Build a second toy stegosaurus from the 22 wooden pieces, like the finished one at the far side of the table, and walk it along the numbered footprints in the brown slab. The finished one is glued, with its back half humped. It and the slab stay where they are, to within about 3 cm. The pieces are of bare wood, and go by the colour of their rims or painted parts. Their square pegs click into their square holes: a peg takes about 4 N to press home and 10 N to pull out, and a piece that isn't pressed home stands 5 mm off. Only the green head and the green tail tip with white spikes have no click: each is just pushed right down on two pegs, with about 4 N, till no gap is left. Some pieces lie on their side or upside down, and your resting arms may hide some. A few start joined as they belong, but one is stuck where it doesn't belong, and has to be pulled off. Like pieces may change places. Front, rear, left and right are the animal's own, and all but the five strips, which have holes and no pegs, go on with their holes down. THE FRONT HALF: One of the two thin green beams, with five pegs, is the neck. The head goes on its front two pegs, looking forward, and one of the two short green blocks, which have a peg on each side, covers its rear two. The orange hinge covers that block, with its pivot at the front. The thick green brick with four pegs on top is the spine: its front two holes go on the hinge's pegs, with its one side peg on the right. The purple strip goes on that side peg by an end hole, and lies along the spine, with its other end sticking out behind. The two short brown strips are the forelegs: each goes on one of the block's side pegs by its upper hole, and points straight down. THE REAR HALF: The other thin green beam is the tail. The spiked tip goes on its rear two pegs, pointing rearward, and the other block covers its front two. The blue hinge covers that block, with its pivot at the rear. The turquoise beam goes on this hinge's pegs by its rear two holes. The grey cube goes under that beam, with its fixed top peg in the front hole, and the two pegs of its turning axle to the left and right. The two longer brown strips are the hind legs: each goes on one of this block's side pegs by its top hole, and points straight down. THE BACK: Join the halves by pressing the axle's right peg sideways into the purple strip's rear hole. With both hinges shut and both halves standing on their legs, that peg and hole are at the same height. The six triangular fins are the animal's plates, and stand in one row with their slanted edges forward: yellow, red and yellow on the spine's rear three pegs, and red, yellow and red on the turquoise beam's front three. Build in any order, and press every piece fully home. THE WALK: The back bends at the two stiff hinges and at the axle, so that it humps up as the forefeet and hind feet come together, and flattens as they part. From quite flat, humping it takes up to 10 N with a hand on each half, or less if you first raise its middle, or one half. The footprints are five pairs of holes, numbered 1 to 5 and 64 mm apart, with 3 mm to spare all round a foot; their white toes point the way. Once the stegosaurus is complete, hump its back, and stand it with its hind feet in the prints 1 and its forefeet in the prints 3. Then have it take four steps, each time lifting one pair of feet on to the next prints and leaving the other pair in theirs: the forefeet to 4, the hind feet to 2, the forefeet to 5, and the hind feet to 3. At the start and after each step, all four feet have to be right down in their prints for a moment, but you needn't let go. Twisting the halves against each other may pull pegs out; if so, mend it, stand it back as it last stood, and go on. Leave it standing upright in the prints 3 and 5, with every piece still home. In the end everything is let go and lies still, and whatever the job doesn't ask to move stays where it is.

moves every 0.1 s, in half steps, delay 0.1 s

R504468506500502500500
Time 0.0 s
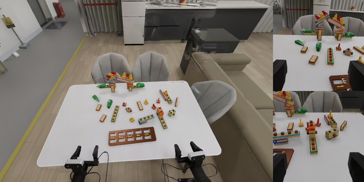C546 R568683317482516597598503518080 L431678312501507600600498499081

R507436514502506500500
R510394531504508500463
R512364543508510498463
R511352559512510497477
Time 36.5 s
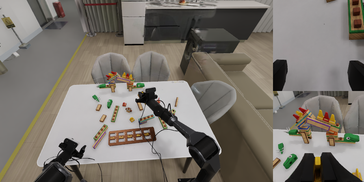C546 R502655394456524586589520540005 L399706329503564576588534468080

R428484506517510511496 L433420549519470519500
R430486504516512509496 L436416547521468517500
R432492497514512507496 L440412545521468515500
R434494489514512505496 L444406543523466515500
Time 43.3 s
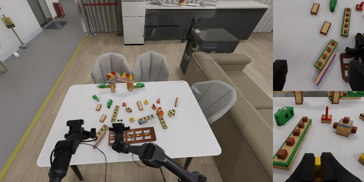C546 R467718375494525597600501507005 L424669332493573568600502508080

R514512505
R510506503
R506502502
R504502502
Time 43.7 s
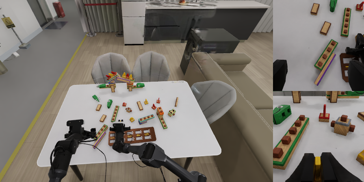C546 R468719376495524597600500505005 L424669332493573568600502508080

hold
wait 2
R500500500500500500530
R500500500500500500530
R496496492500500500521
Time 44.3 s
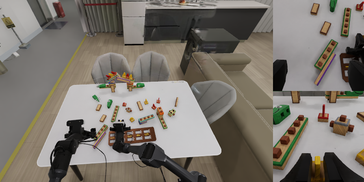C546 R468719376496524597600499505030 L424669332493573568600502508080

R495492482
R496490466
R496486452
R492458452
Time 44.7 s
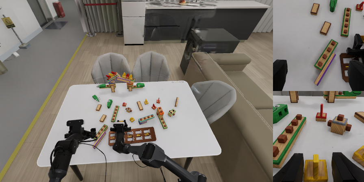C546 R469719374497524597600498504034 L424669332493573568600502508080

R490430459500496504500
R489392477498492508500
R488370493495488512500
R479370519493476518527
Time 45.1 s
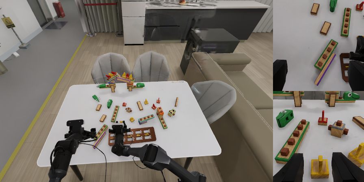C546 R468706369493525597600501507034 L424669332493573568600502508080

R472378541493466522527
R469396555495458522514
R467406558497454522500
R467414552497450520500
